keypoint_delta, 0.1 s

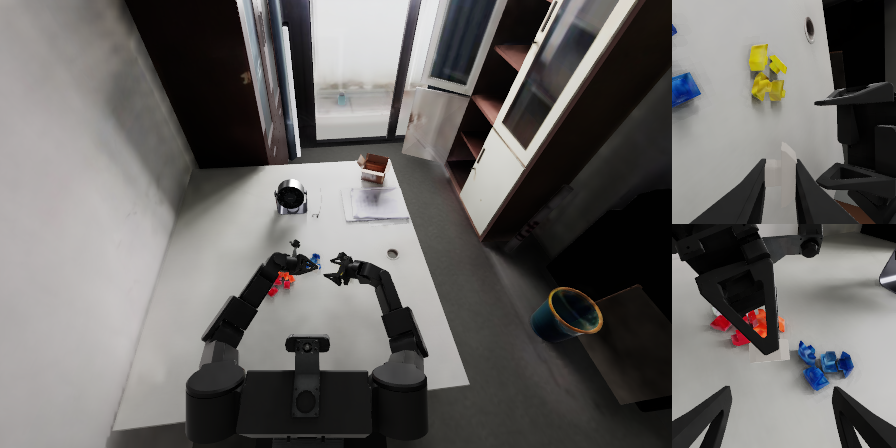R -16 1037 612, -88 35 32, 35 1 94, 71. L -82 1048 621, 86 50 13, 51 -84 -20, 20. Camera 1158, 1 77 63, 100 -1 0

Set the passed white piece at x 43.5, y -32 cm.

R492500503501501502496500494 L501498507498502503504494500
